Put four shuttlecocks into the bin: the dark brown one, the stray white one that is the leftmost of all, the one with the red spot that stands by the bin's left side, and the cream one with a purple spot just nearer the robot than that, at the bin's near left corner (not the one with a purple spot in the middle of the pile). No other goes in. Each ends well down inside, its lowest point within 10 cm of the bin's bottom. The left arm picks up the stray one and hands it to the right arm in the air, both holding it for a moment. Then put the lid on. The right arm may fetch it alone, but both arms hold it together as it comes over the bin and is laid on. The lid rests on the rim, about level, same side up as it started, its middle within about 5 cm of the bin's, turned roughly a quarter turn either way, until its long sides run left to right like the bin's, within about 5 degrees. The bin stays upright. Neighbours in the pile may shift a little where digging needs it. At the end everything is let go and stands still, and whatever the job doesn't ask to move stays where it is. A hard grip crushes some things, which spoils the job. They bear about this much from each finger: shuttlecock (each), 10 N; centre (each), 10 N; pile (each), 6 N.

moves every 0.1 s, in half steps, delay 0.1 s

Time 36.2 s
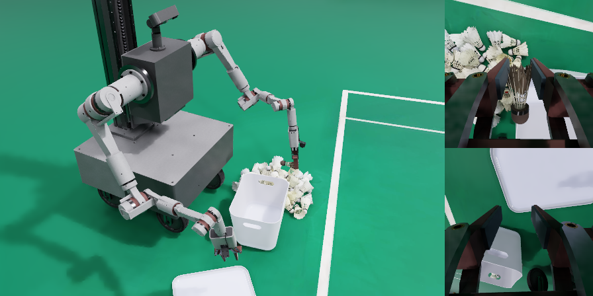C534 R501806505519596522402518504040e418755534 L580789633513596476479479405029e538741728 E500560

L423444466493510508500
L424442464491510509500
L424442464491512509500
L423444466492512506500
L457466480495506503500
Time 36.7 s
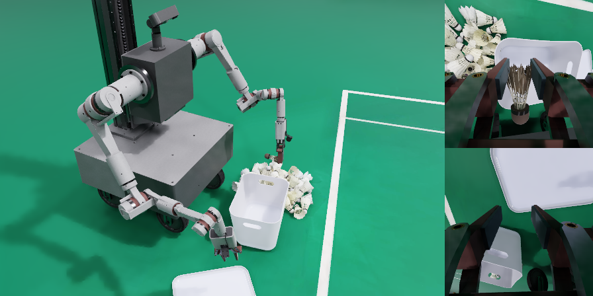C534 R501806505519596522402518504040e418755534 L559775624502595468472470409029e537742723 E500560

L493492495
hold
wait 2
L497506495e499500498
L491528482500502504500e499500494
L481556469503504510500e498500488
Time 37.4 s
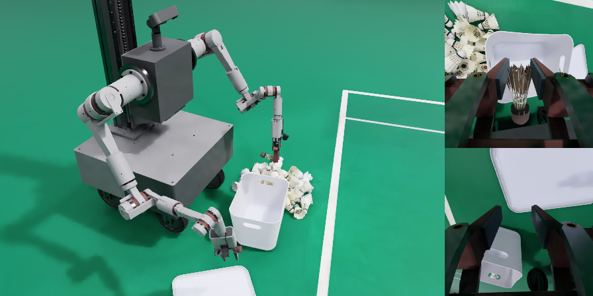C534 R501806505519596522402518504040e418755534 L557776621501594467471469410029e536742721 E500560

L474582460506504511500e497500481
L467604454507504512500e495500478
L461622457508506514500e494500476
L462634463508504511500e493500474
L464644474508502511500e492502472
